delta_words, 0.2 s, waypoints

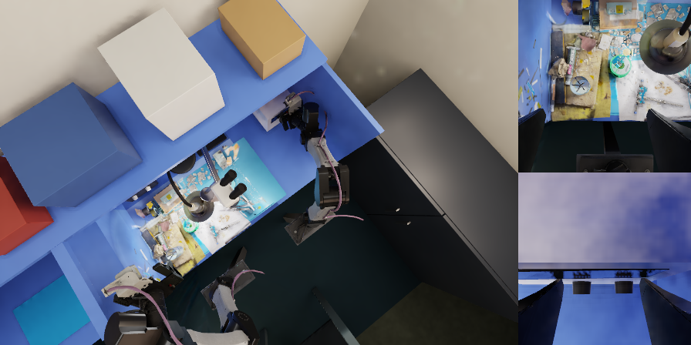R 122 1035 437, -51 50 70, 80 -2 60, 66. L -302 740 -173, -45 64 62, 80 -1 59, 87. Camera 1139, 0 99 16, 100 0 0

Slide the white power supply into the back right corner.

R left 1 down 9 near 11 tipnear 2 ccw 1 open 5 L tipaway 0
